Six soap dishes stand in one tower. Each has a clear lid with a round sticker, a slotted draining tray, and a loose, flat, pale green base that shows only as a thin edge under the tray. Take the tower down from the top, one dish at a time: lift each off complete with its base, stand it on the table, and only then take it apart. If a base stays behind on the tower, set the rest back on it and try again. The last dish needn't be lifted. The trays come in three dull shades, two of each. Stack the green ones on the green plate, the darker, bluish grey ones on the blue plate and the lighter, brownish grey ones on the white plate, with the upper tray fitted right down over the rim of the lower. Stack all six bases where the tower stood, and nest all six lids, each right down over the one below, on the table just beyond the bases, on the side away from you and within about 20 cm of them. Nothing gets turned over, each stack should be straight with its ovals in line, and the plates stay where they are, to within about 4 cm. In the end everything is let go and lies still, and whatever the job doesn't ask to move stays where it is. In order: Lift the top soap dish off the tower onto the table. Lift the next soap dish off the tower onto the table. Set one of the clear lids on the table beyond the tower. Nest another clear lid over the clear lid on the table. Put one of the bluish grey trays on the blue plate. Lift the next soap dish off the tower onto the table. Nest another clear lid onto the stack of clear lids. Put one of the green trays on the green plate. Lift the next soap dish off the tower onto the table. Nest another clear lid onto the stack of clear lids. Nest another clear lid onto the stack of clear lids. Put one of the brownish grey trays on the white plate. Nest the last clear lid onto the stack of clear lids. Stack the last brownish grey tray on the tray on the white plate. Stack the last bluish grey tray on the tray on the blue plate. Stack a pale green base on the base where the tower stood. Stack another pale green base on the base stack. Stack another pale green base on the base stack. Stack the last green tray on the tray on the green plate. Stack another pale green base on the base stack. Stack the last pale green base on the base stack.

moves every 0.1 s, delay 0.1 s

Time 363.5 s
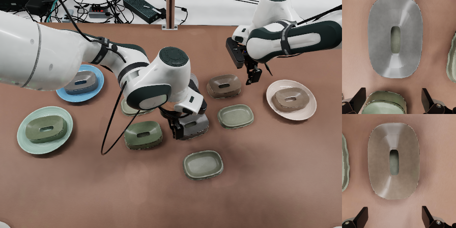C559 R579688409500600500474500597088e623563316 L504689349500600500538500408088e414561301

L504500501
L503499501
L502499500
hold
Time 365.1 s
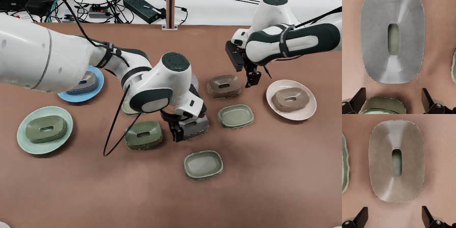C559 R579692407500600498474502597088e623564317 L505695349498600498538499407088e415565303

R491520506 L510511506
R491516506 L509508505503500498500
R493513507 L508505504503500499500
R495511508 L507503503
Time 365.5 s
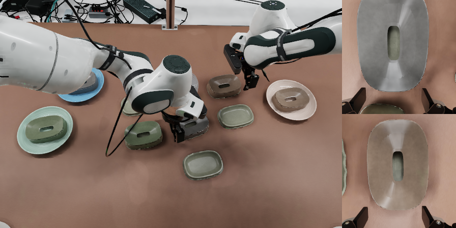C559 R577695407500600497474502596088e623565318 L506698349499600498538498407088e416568304

R496510509 L506501502
R496509509 L505501503
R494509507 L507502504
R491508504 L509502505
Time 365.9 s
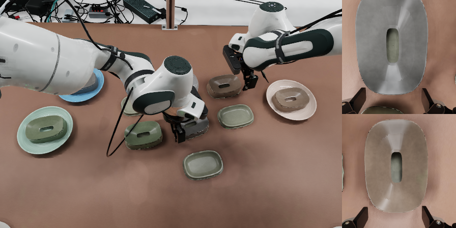C559 R577696407500600499473501596088e622566318 L507698350499600499537499407088e417568304

R491505503 L509502504
R491501503 L509502504
R491499502 L509502504
R494499503 L507502503
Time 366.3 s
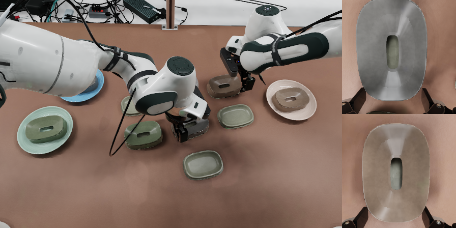C559 R575698407500600500471500596088e621567319 L509698350500600500537500407088e418569304

R496499503 L504502502
R498499504 L502501501
R499499504
R499499504
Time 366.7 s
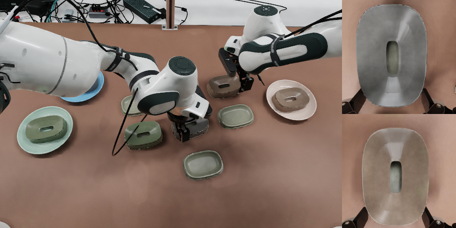C559 R574698407500600500472500596088e620567318 L511699351500600500537500407088e419570304

R499500503
R499501502
hold
hold
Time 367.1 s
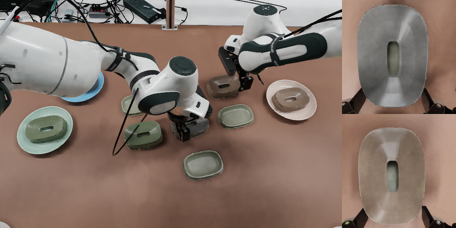C559 R573698408500600501473499596088e620568319 L511698351500600501537501407088e420571304

hold
hold
hold
hold
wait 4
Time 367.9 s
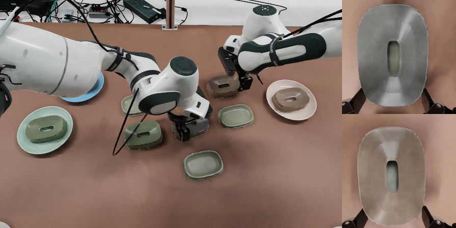C559 R573698408500600500473500596088e620568319 L510698351499600501538501407088e420571304

R500499499499500500482 L500500499499500499482
R500499499499500500482 L500500499499500499482
R500499499500500500483 L500500499499500499482
R500500499500500501489 L499500499499500499488
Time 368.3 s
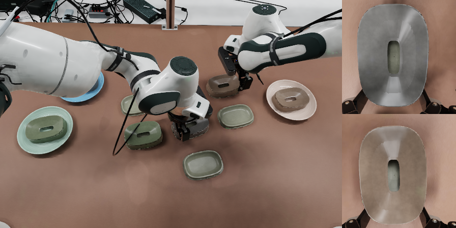C559 R573698408501600500473500596081e620568319 L510698351499600501538501407083e420570304

R500490498500500501489 L498490498499500499488
R501480497500500501489 L497481497499500499488
R504468496 L495467498
R508456494 L492455499
R521456490 L481450502
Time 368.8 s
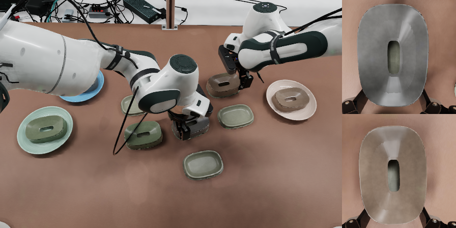C559 R574695409501600501473500596081e620566318 L511696352500600500538500408083e419569304

R533461485 L471451505
R543472479 L462458506499503500490
R548480474498499502490 L455464506499504501490
R549485472498499503490 L452470505499504501490
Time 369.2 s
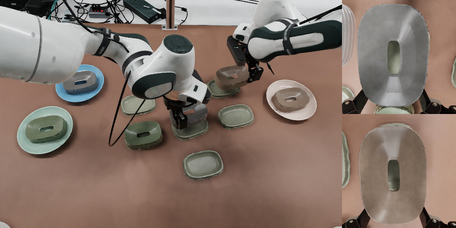C559 R582685409503600501475499597081e624560314 L506683356500600501539501408083e414562302

R546486473498499504490 L451473504499504500490
R543487474499499505490 L450477504499504500490
R542487475500499505490 L449481505499504500490
R542487476500499505490 L449485506499504499490
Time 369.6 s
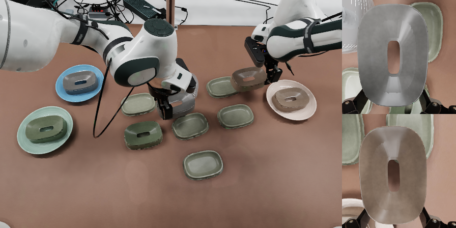C559 R597683405504600499476502597081e630555310 L494677362499600501538501407083e406556301

R542488476501499505490 L450489507499504499490
R542489476501500505490 L451492507500504499490
R542490476501500504490 L452494508500504498490
R542492476501500504490 L453495508500504498490
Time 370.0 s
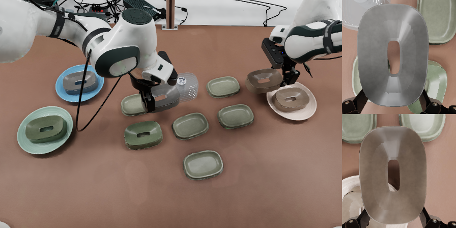C559 R611682401504600499477502597081e635550305 L480675367498600500536500407083e400552300

R542492477501499504490 L453495508500504498490
R543494478501499504490 L453495509501503498490
R544494478501499504490 L454495510501503498490
R543496479502500504490 L454496510501503498490
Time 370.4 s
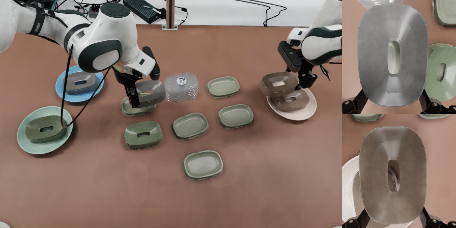C559 R625681397503600498477502597081e639547302 L467676372498600499534500406083e394549300

R542498480502500504490 L453497510501504498490
R531504482502500504490 L453497510502504498490
R521509484502499504490 L453498510502504498490
R508512487502499504490 L453498510502503498490
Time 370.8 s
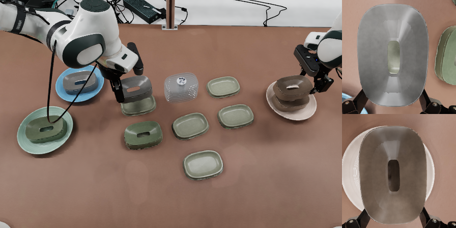C559 R638683394503600498478502598081e643546300 L454677378498600499533499405083e390548300

R501513489502499503490 L454497510501503498490
R497512492502499503490 L454497511501503498490
R497512494502499503490 L455497511501504499490
R498509495502499503490 L455497511502504499490
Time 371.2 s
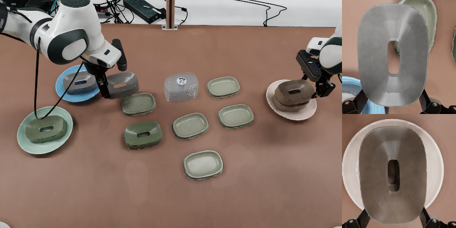C559 R639686391502600498478502598081e644546300 L441678384499600498531499405082e385547301

R499506497502499503490 L456498511502504498490
R499503497502499502490 L456498511502503498490
R500502498502499502490 L455498511502503498490
R499501498502499502490 L455498511502503499490
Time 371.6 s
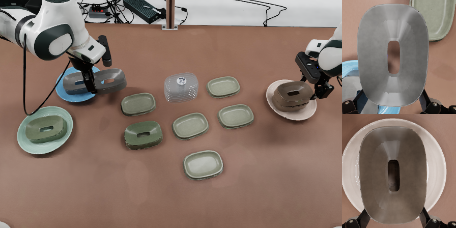C559 R639688391502600498478502598081e644547300 L428679389499600499530499405082e381547302

R499501497502499502490 L456498511501504499490
R499501497 L457498511501504498490
R499500496 L458499512501504498490
R499498497 L458500514502503498490
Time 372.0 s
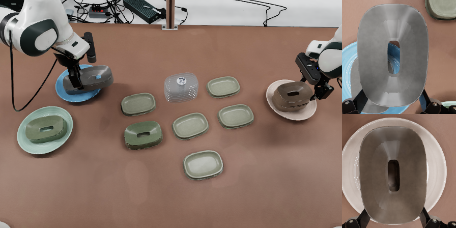C559 R639689391501600500477500597081e644547300 L414680394498600499528499404082e377547303

R499497498 L460501515502503498490
R499497498 L473500511502503498490
R500497498 L477502511501503498490
R500497498 L481504511501503498490
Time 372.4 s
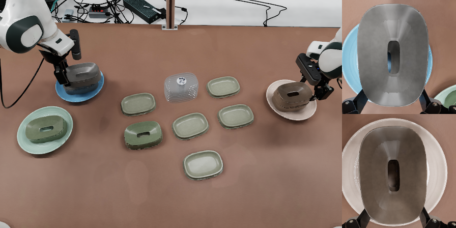C559 R639689391500600500477500597081e644547300 L402680398498600499527500404082e373548303

R500497499 L483505512501503498490
R500497499 L488510511501503498490
L492513510501502498490
L496515508501502498490
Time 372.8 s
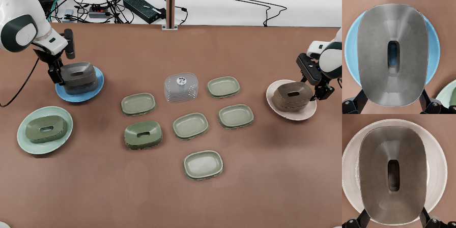C559 R639688390500600500477500597081e644546300 L396681400498600499526499404082e372549304

L499511507501502498490
L500510506502502498490
L500508505502503499490
L499508504502503499490
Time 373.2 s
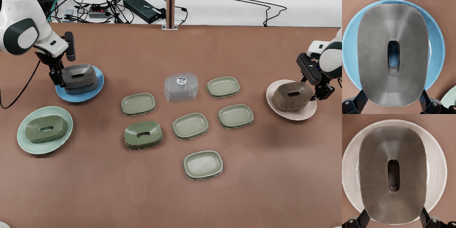C559 R639688390500600501477499597081e644546299 L396685400499600498527499404082e371550306

L498508503502503499490
L498509502502503499490
L498507502502502499490
L498505502502502500490
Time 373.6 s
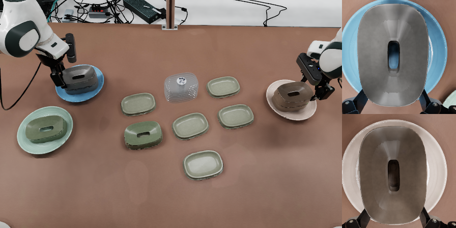C559 R639688390500600501477499597081e644546299 L396687400500600498527499404082e371551307

L498502502502503500490
L498501502502503500490
L498500502502503500490
L498500502502503500490
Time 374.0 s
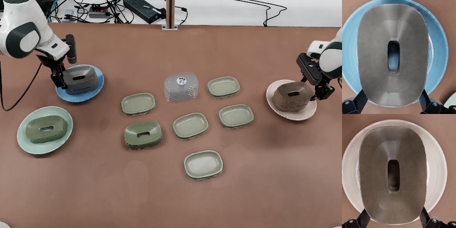C559 R639688390500600501477499597081e644546299 L396688400500600499526499404082e371552308

L498500501
L498501500
L498501498
L499501498
